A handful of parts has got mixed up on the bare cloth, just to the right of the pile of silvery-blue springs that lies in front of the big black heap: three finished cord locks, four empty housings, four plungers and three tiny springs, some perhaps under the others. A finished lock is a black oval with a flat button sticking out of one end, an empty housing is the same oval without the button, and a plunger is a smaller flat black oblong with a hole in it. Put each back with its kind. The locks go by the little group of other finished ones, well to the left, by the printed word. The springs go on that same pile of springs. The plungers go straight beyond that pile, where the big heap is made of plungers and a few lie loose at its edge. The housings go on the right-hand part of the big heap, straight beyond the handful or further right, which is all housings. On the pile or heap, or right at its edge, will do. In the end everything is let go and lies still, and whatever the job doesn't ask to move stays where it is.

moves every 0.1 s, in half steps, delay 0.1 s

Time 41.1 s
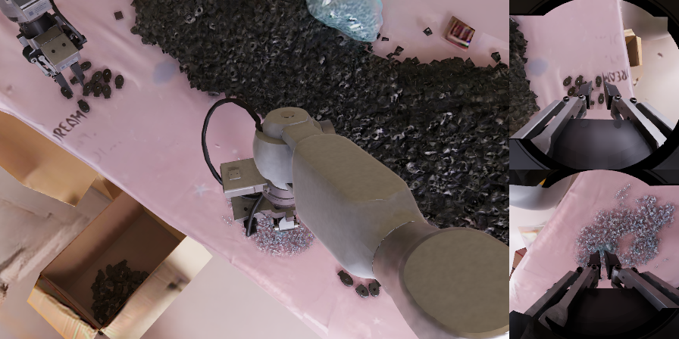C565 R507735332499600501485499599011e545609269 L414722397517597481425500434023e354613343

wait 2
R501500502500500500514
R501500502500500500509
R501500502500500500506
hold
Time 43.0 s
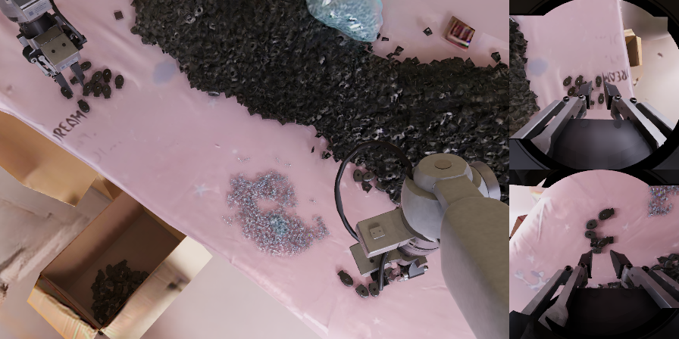C565 R553728312499600501468499595034e564602240 L414722397517597481425500434023e354613343

R509504496
hold
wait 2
R500512500
R501526502
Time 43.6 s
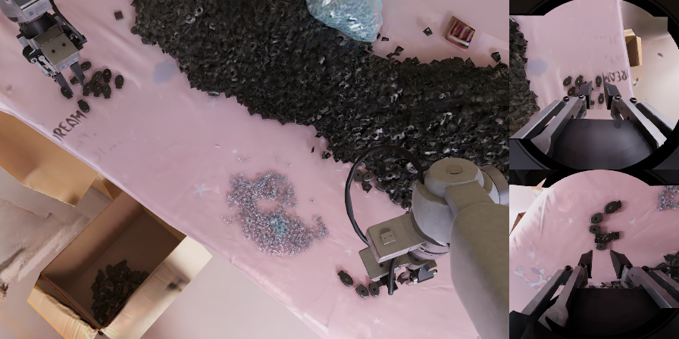C565 R555729311499600501467499595034e564604239 L414722397517597481425500434023e354613343

R500534500
R500532500
R500526500
R500520500
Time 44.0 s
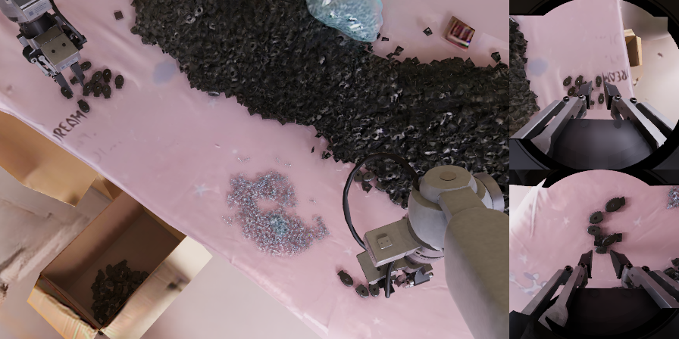C565 R555735311499600501467499595034e564607240 L414722397517597481425500434023e354613343

R500514500
R502512499
R502508499502500499466
R500504500502500499466
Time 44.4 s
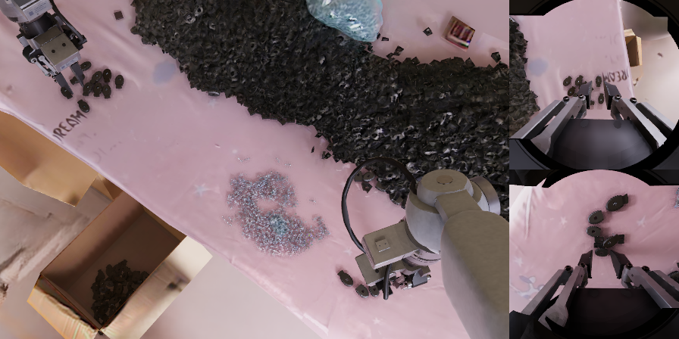C565 R556737311499600501467499594028e564608241 L414722397517597481425500434023e354613343

R499502498500500500478
R499502498498500501479
R499502498500500500479
R500502500500500500479
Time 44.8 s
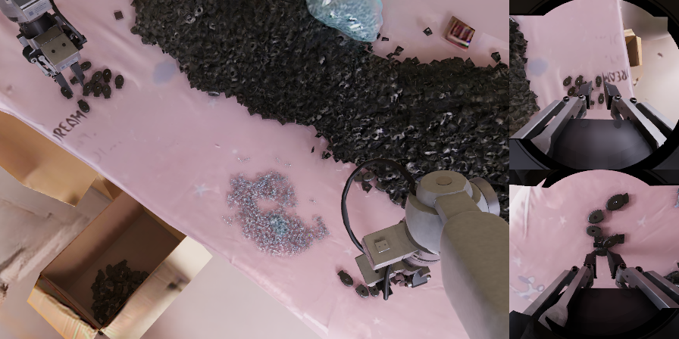C565 R556737311499600501467499594021e564608241 L414722397517597481425500434023e354613343

R499488498
R499474498
R501454502
R500442503
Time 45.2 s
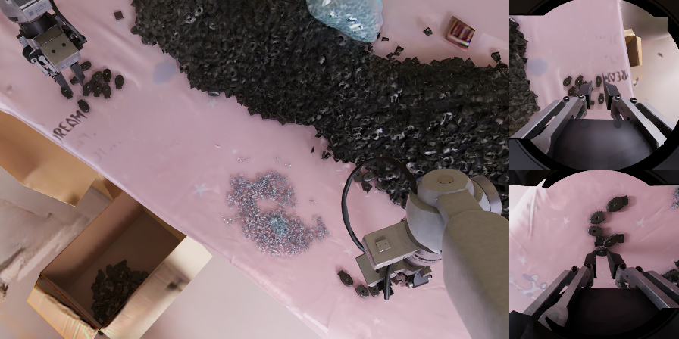C565 R556734310499600501467499594021e564607240 L414722397517597481425500434023e354613343

R499448506
R498460504e507492482
R498478501e505502486
R498492504
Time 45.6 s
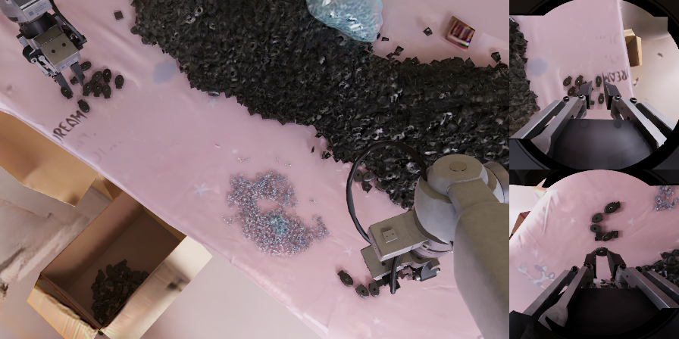C565 R556725311499600501467499594021e565603237 L414722397517597481425500434023e354613343

hold
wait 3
R519500518
R535502536
R563506568
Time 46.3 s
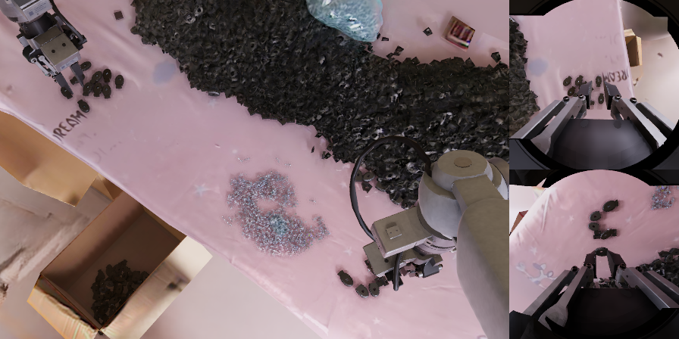C565 R557725313498600501466499594021e564604239 L414722397517597481425500434023e354613343

R582512586
R594520592
R594524589500506497490
R574524565500506497490e450574567
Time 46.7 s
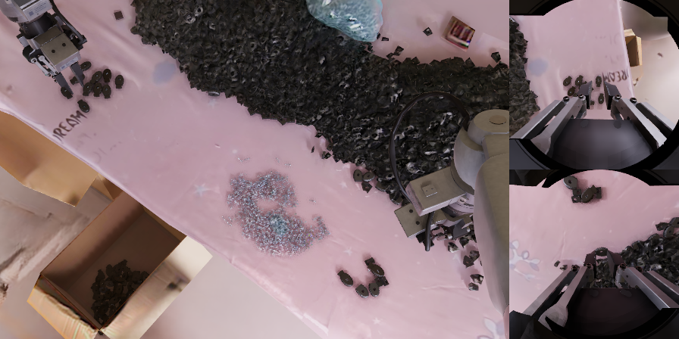C565 R571729329498600500465499594021e558612252 L414722397517597481425500434023e354613343

R552522543503506498490e459564546
R527514520503506500514
R512502509502502499509
R504496505502500499507
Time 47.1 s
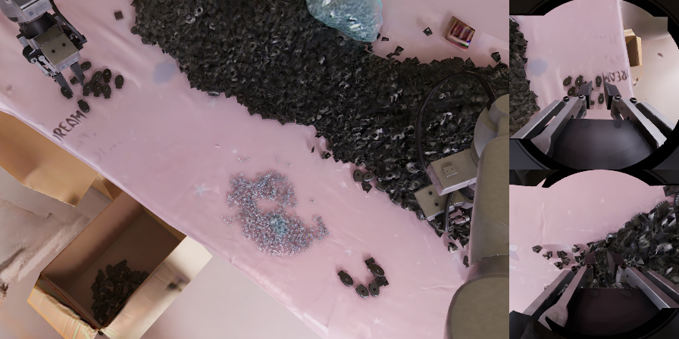C565 R579733336499600501467499595025e550623261 L414722397517597481425500434023e354613343

R500498503
R501498502
R503498500
R503498500
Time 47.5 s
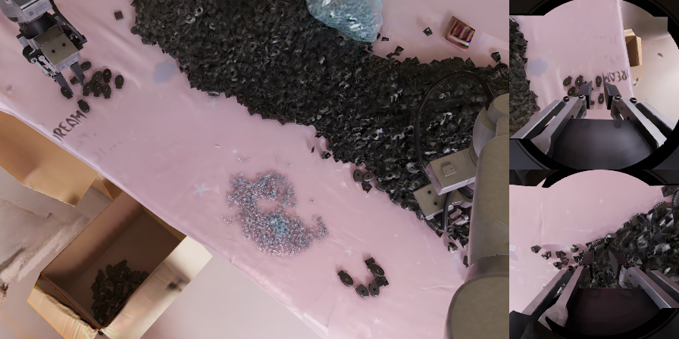C565 R579733336499600501467499594029e550623261 L414722397517597481425500434023e354613343

R503498500
hold
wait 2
R504484492 L522500486499500498505
R508470484503500498500 L544502472499498498505
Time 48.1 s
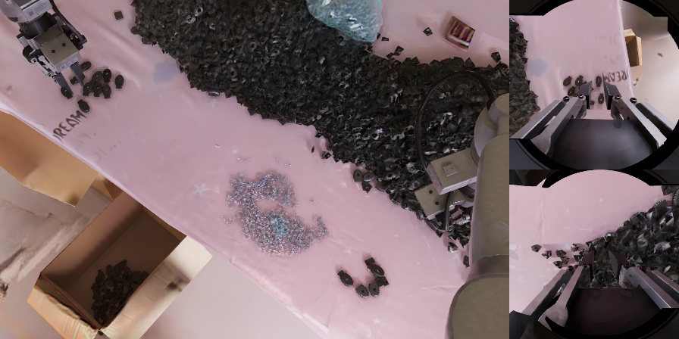C565 R580732336499600501467498595029e552621259 L414722396517597481425500433024e354613343

R522456459510500490500 L581502452498498497500
R525454436515498486500 L607500440495498494500
R520462420518496487500 L618502431495500494500
R512470423518496487500 L614506429495498494500
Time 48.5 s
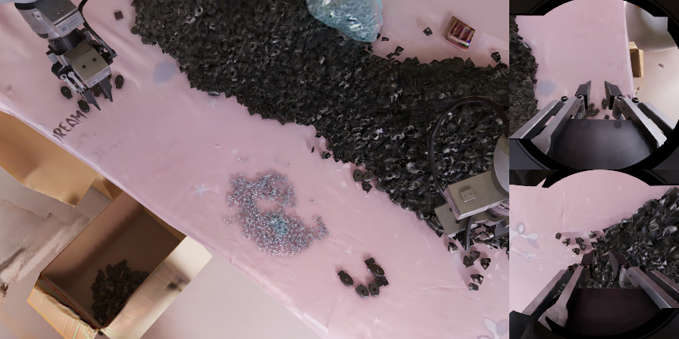C565 R588723327508599510469493595029e562611244 L431723387520596479428500431027e357614345

R503486438511496492500 L616504425495498494500e534524515
R499498458508496494500e518500434 L615504426495498494500e536530515
R494502482e509508466 L618504427495498494500
R491504494 L616504428495498494500
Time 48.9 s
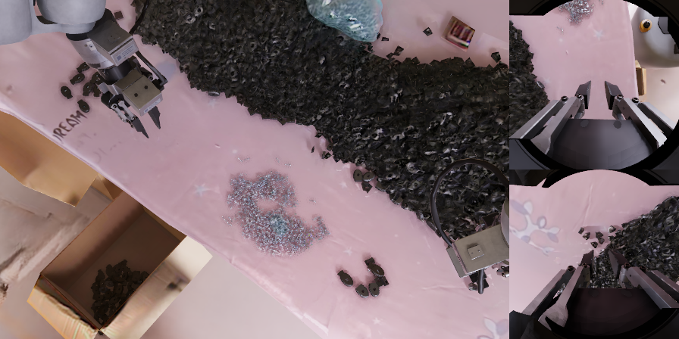C565 R591721316516597519467488593029e569606226 L454724373524594477430501429027e365617348

R491502504 L614504429495498494500
R495502504 L612506429496498495500
R497502502 L613506430496498495500e563540510
R497502502 L614504429494496495500e566546508
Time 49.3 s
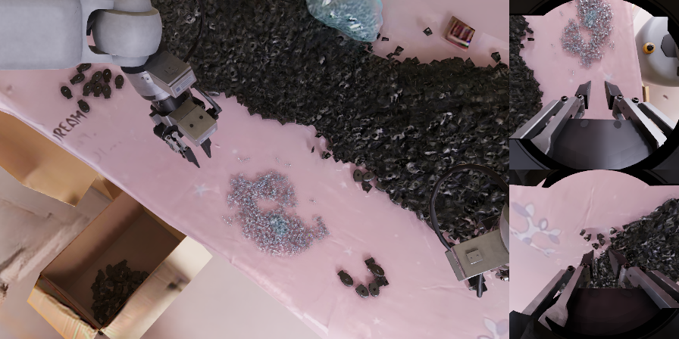C565 R590721315515597519466487593029e569606225 L478725359528593475432501427027e378621351

R497500502 L614504429492496493500
L614506435495496494500
L612506436496496495500
L612506436496496495500
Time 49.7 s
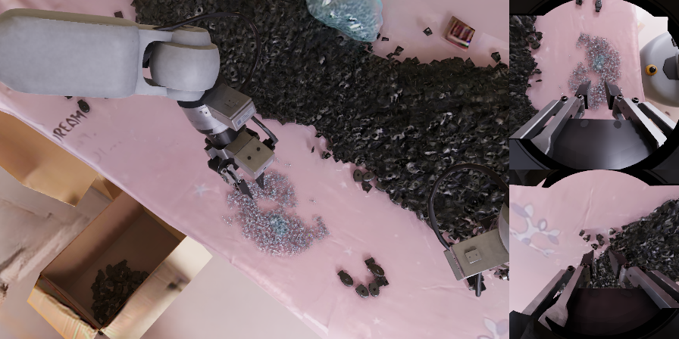C565 R590721316515597519466487593029e569606225 L501726344533590472434501425027e393629352

L613506438495494494500e583542488
L612508439495494494500e586544481
L612510436494496495500
L613508438495494496500
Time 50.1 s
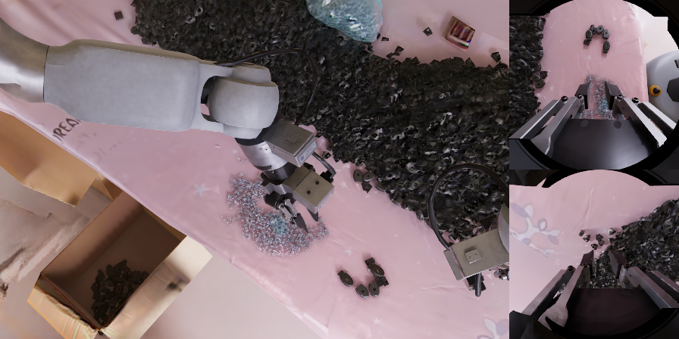C565 R590721316515597519466487593029e569606225 L525727329537588470436501423027e411636349

L606510445496494495500
L600512447496494495500
L574514465496494498500
L550512477
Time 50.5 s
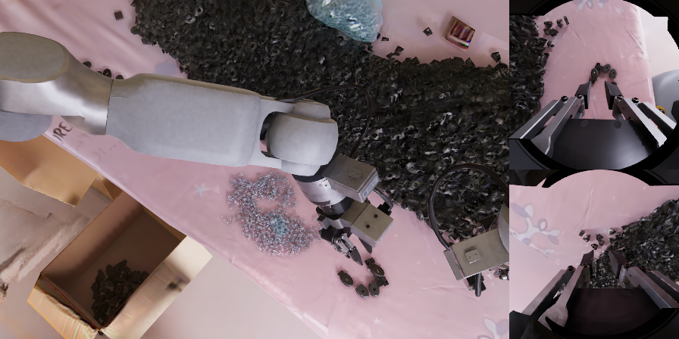C565 R590721316515597519466487593029e569606225 L545729316541586468438500421027e428642343

L523510498
L510504500
L504502505
hold
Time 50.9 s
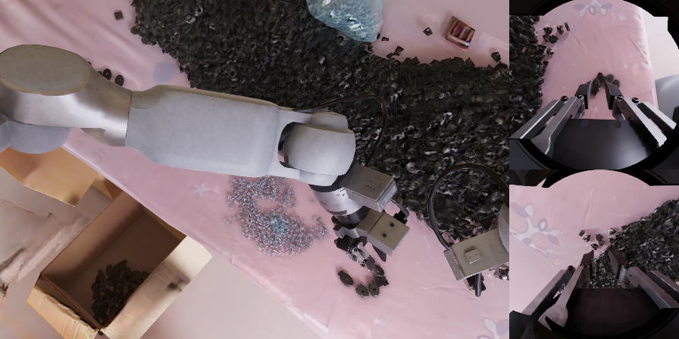C565 R590721316515597519466487593029e569606225 L550730315541586468439499421027e433643340

hold
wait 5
L500510500
L500520500
L498530501
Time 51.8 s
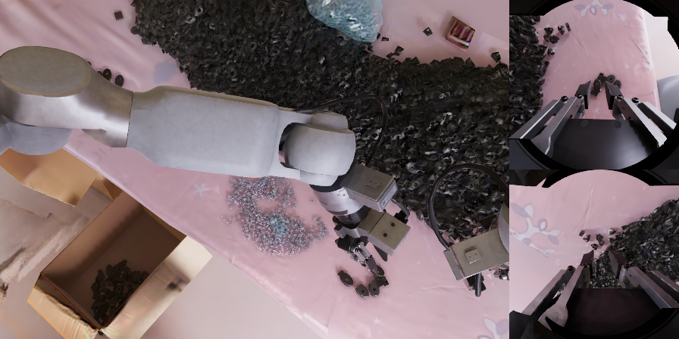C565 R590721316515597519466487593029e569606225 L550731315541585468439500421027e433644339

L498532501
L497526502
L498520501
L498514501
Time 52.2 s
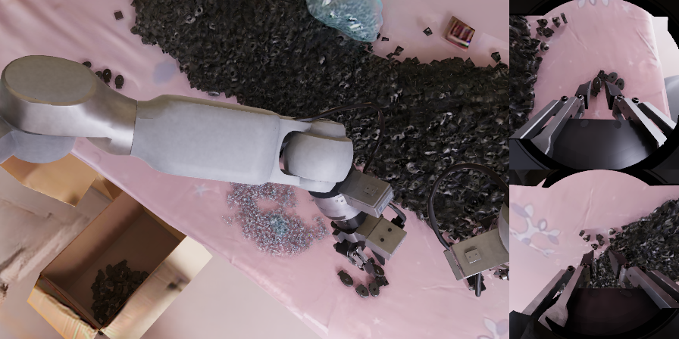C565 R590721316515597519466487593029e569606225 L550736315541585468439499421027e434646338

L497512500
L498508501500500500472
L498506501500500500472
L498502501500500500483e501490504
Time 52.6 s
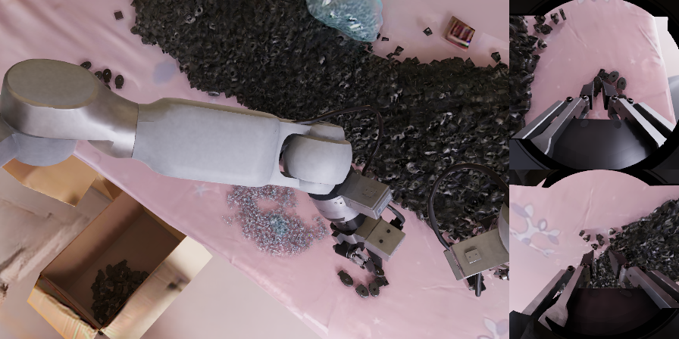C565 R590721316515597519466487593029e569606225 L550738315541585468439499420016e434647338

L498502501500500500486e501490504
L497502502503500500486
L498502501500500500486
L497490500
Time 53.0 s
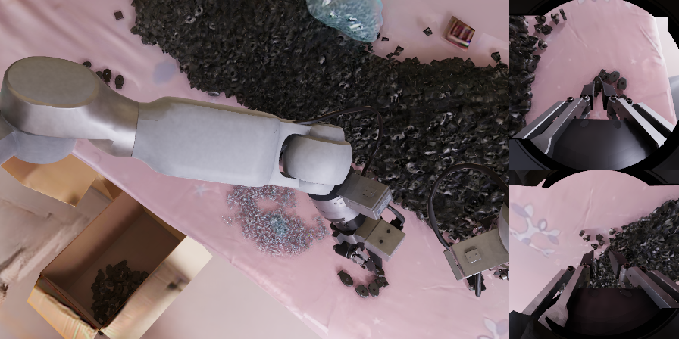C565 R590721316515597519466487593029e569606225 L551738315542585468439500420015e434646338

L498476501
L500456500
L503442498
L503448498
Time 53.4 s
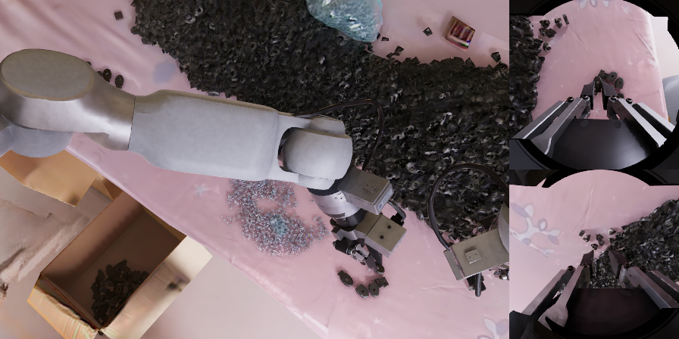C565 R590721316515597519466487593029e569606225 L550733315541585468440499420015e434644339

L502460496
L499478496
L500490497e501484504
L500496497e502488503
